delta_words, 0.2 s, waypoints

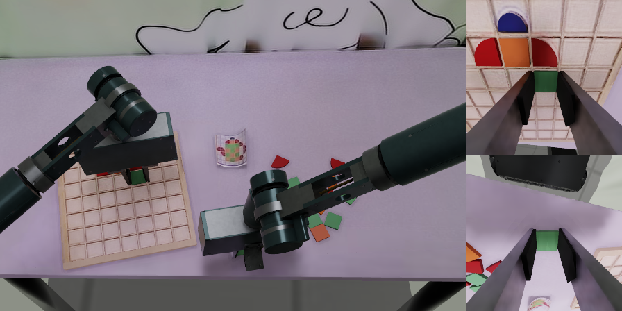R 16 939 311, -10 99 4, -98 -9 -20, 24. L -168 933 442, 0 100 0, 98 0 19, 24. Camera 953, 0 89 46, 100 0 0

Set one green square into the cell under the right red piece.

R right 0 tipaway 0 close 6 L right 0 tipaway 0 close 7
